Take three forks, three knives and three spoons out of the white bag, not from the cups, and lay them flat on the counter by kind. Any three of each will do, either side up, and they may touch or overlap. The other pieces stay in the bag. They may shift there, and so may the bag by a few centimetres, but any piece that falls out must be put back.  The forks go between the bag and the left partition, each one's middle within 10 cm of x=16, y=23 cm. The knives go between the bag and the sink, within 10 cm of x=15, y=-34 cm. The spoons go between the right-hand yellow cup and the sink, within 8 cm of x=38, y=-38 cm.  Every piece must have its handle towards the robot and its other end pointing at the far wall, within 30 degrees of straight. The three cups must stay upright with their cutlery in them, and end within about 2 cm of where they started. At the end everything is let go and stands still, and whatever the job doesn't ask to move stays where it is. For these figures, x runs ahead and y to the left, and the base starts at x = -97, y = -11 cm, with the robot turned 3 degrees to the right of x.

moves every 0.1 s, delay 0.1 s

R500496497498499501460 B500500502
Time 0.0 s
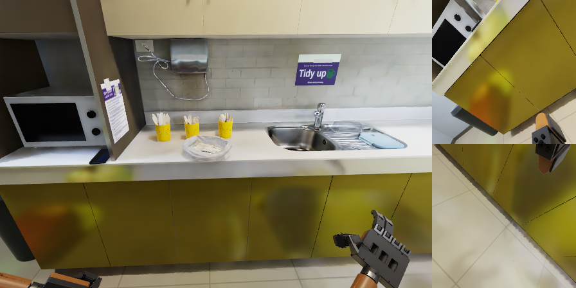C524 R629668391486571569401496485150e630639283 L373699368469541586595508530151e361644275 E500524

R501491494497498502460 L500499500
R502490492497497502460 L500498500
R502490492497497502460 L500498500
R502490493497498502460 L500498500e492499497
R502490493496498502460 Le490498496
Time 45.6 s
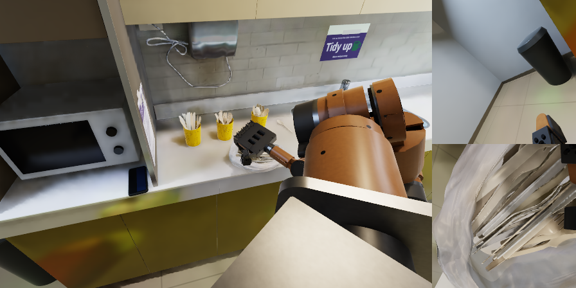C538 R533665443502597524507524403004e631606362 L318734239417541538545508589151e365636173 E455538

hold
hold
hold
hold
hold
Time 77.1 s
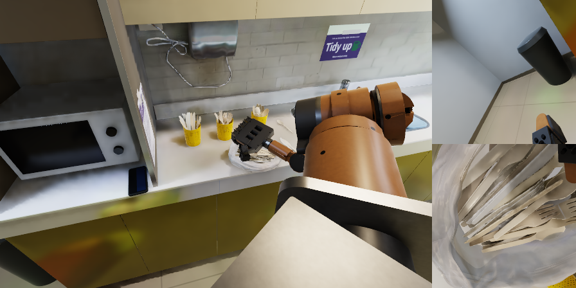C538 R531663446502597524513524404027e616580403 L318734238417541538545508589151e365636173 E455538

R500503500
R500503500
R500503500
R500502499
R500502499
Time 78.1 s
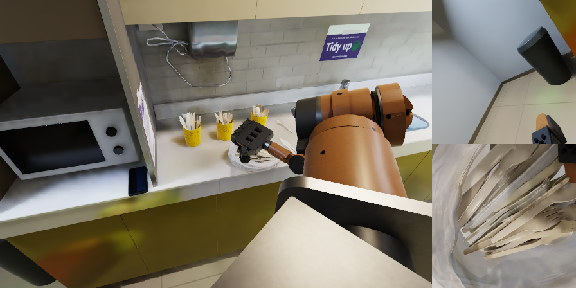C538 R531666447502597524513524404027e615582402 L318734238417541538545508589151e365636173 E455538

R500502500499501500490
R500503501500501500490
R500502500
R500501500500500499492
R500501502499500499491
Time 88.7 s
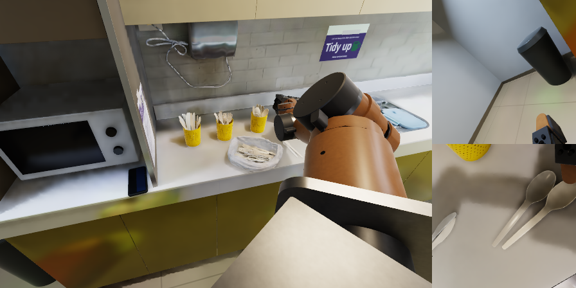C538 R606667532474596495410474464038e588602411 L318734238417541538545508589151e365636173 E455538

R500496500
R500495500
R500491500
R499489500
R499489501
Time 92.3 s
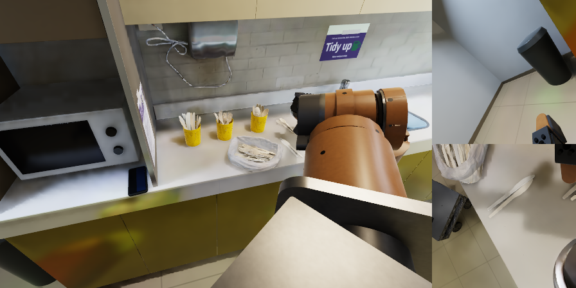C538 R613643486476597494415476453037e624614367 L318734238417541538545508589151e365636173 E455538

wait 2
R496494503501498499500e503496502
R482479509505494496500e509487506
R463462514510488493500e516476510
R442455512512481491500e520466514
R422460502511476490500e521457518
R407474486509472490500e519451521
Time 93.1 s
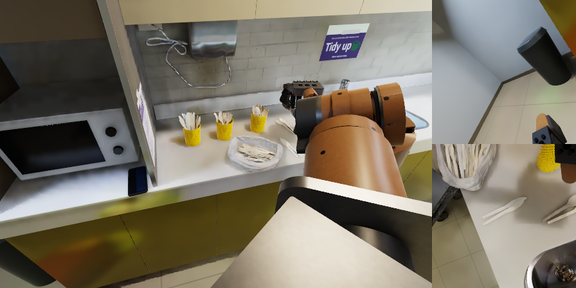C538 R593627491485599505427492433037e630603372 L318734238417541538545508589151e365636173 E455538

R402495466504469491500e515449521
R409516448499469492500e509451520
R424530436495471493500e504455519
R444537433492475494500e501462516
R465533442491482495500e498472513
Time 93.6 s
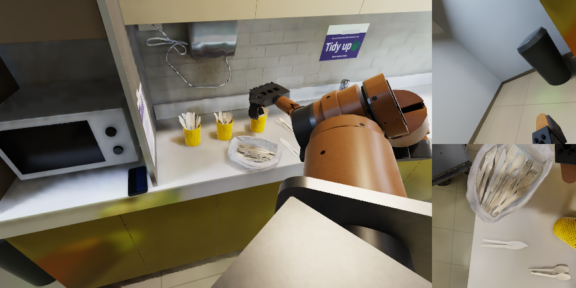C538 R546631467495600501472499404037e636580382 L318734238417541538545508589151e365636173 E455538

R483521464494490497500e498484508
R494508486498496499500e499494503
R499501498
hold
hold
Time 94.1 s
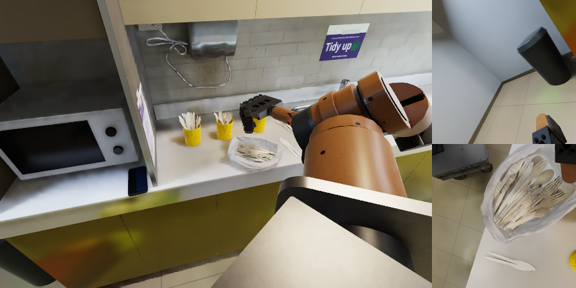C538 R539638454499600493485493401037e635574385 L318734238417541538545508589151e365636173 E455538

hold
R504504502502501499500e500505498
R513515506507503498500e499519493
R517527506513505496500e497534488
R512533500516504496500e492544485
R500531489516501498500e489545484
R492524482514499499500e488539486
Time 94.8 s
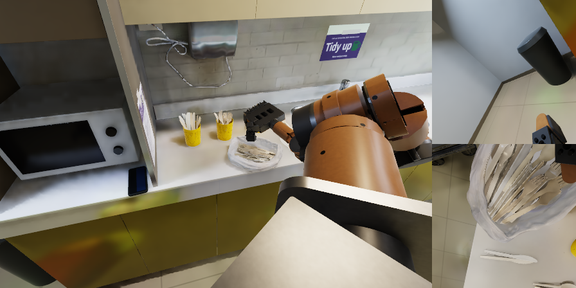C538 R545649455504599514480515403037e634586380 L318734238417541538545508589151e365636173 E455538

R490515485509498499500e491525491
R495506494503499500500e496510496
hold
hold
hold
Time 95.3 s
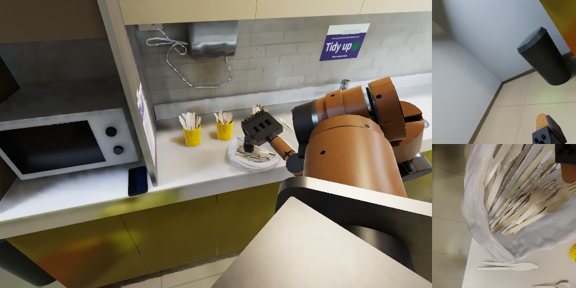C538 R542654451504597525482525405037e630596377 L318734238417541538545508589151e365636173 E455538

hold
R503504498499500500489
R506507497499500499489
R507508498
R506508498499500500500
R504505498
R504504498
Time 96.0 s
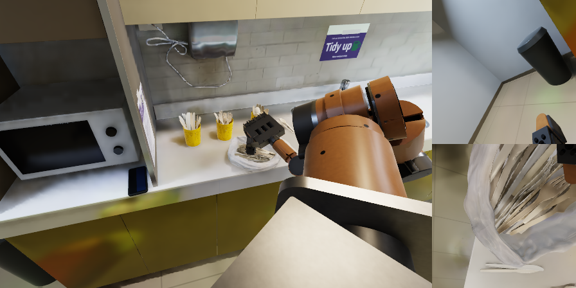C538 R545657450505597523482524405027e631596376 L318734238417541538545508589151e365636173 E455538

R504505498499500500500
R504505499
R504505499499500499500
R504505498
R503504498
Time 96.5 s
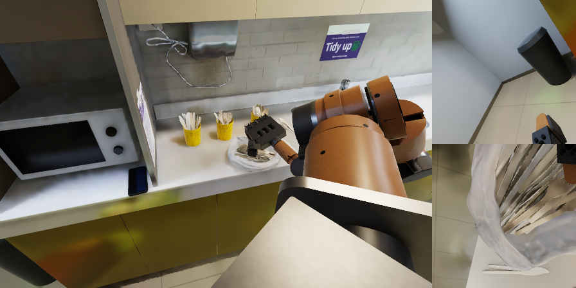C538 R547660449506597522482523404027e632595375 L318734238417541538545508589151e365636173 E455538

R503503499499500500500
R502502500
R501502500
R500503500
R500504500
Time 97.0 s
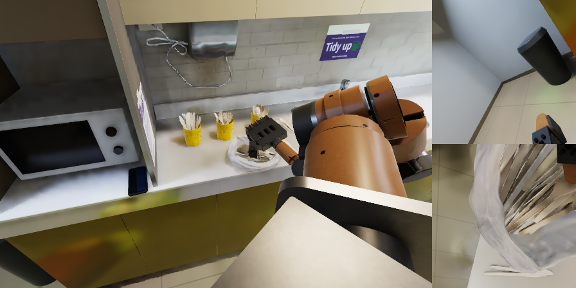C538 R548661448506598521482522404027e632595375 L318734238417541538545508589151e365636173 E455538

R500503500
R500502500
R499502500
R499502500
R500502500
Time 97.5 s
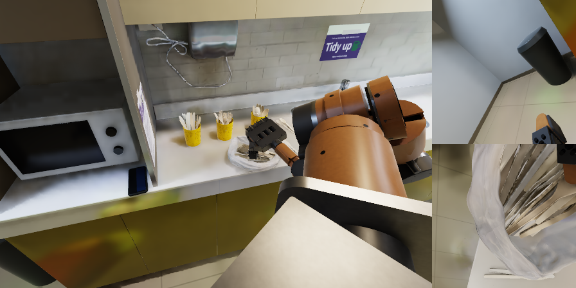C538 R548663448506598521482522404027e631596375 L318734238417541538545508589151e365636173 E455538

R500502500
R500502500
hold
R500502500
hold
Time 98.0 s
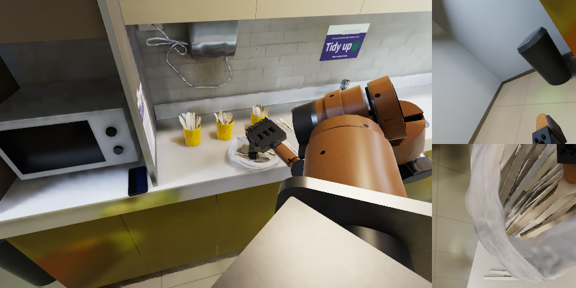C538 R548664448506598521482522404027e631596375 L318734238417541538545508589151e365636173 E455538

R500502500500500500491
R500502501500500500491
hold
R500500501500500500491
R501501502500500500491
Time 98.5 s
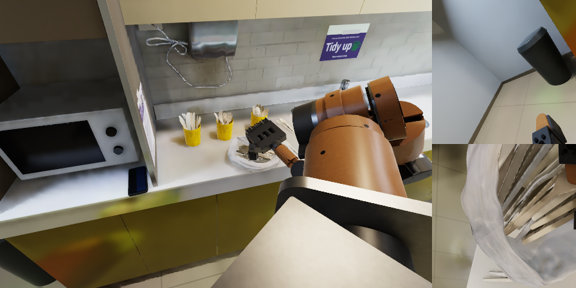C538 R548665448506598521482522404011e631597375 L318734238417541538545508589151e365636173 E455538

R500500501
hold
hold
hold
hold
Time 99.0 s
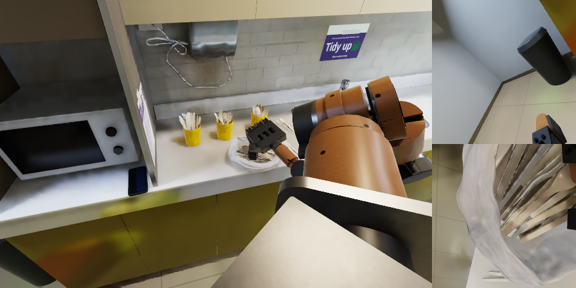C538 R548665449506598521482522404006e631597375 L318734238417541538545508589151e365636173 E455538

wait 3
R500499500
R500498500
R501497500
R501496500
R500493500
R500490500
R500489500
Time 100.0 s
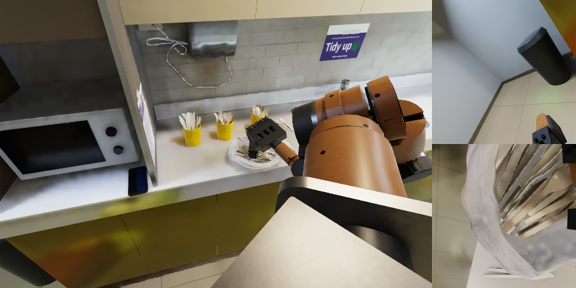C538 R548662449506598521482522404006e632595375 L318734238417541538545508589151e365636173 E455538

R500489500
R500493500
R500498500
hold
hold
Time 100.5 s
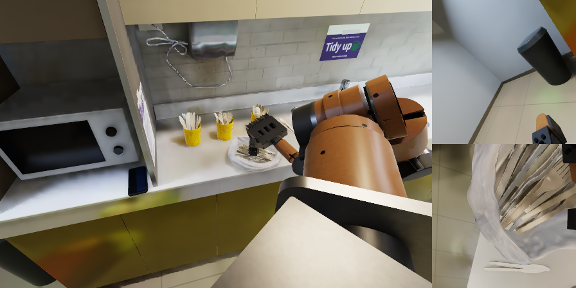C538 R548659449506598521482522404006e633593376 L318734238417541538545508589151e365636173 E455538

R499497504500500500521
R498495508500500500521
R498494510500500500507
R498494510
R498493510
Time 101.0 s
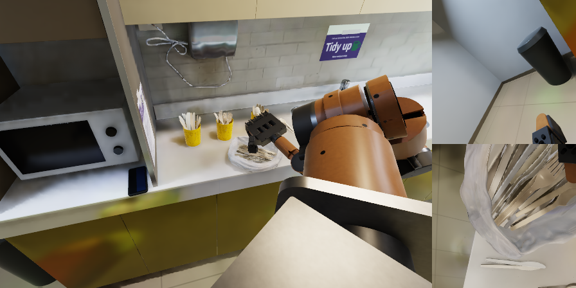C538 R547657452506598521482522404027e632592377 L318734238417541538545508589151e365636173 E455538

R498493510
R498494510
R498494509
R498496505
R499499502
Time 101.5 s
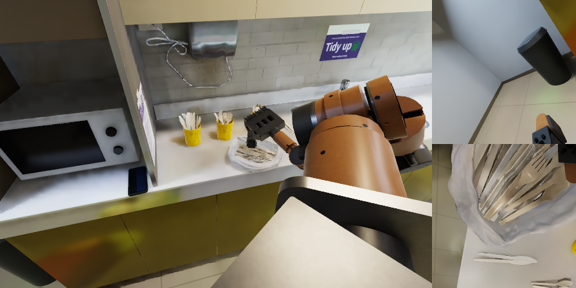C538 R546654457506598521482522404027e632590380 L318734238417541538545508589151e365636173 E455538

hold
hold
hold
R500501495499501500527
R501503491499503501527
R501504489498504501510
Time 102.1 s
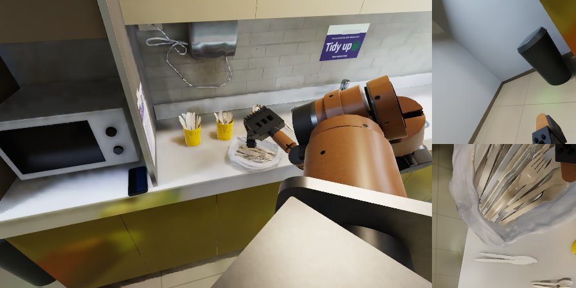C538 R546654456506598520481521404049e632591379 L318734238417541538545508589151e365636173 E455538

R500505489498504501500
R500504489498504501500
R500504489498504501500
R500504489498504501500
R501504489498504501500
